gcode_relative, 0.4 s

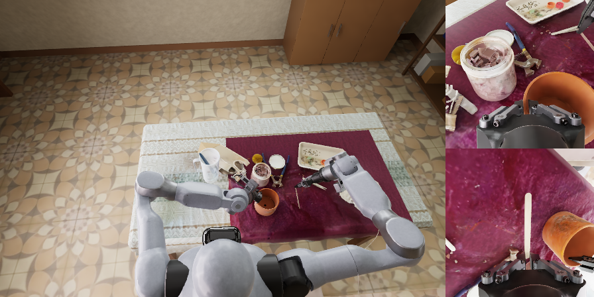R 423 -391 115, 12 49 -87, -51 78 36, 8. L 424 -216 72, 42 -49 -76, -77 -64 -1, 9. Camera -97 5 1281, 55 -3 -83, -7 -100 0

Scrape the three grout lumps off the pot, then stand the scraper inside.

T1 G91 G1 X-48.5 Y33.9 Z-3.6 A25.5 B8.4 C-12.4 S0.0
T2 G91 G1 X-0.6 Y0.2 Z-1.1 A0.0 B0.0 C0.0 S0.0
